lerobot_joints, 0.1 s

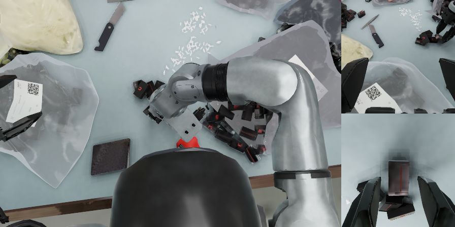R joints -106 -22 103 8 -38 -35 42, 238 29 22, 12 11 -99, -62 78 1, 40. L joints -3 74 22 18 -47 8 -84, 250 276 160, 48 -78 -39, -85 -53 2, 82. Camera 109 18 698, 16 -1 -99, -9 -100 0
{"right_j1.pos": -105.9, "right_j2.pos": -22.0, "right_j3.pos": 102.6, "right_j4.pos": 8.2, "right_j5.pos": -38.0, "right_j6.pos": -34.7, "right_j7.pos": 42.0, "right_grip.pos": 49, "left_j1.pos": -3.2, "left_j2.pos": 73.7, "left_j3.pos": 22.2, "left_j4.pos": 18.5, "left_j5.pos": -47.1, "left_j6.pos": 7.6, "left_j7.pos": -84.1, "left_grip.pos": 100}

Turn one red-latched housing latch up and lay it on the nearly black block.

{"right_j1.pos": -105.4, "right_j2.pos": -22.0, "right_j3.pos": 103.0, "right_j4.pos": 8.2, "right_j5.pos": -38.7, "right_j6.pos": -34.7, "right_j7.pos": 41.6, "right_grip.pos": 49, "left_j1.pos": -3.2, "left_j2.pos": 73.7, "left_j3.pos": 22.2, "left_j4.pos": 18.5, "left_j5.pos": -47.1, "left_j6.pos": 7.6, "left_j7.pos": -84.1, "left_grip.pos": 100}
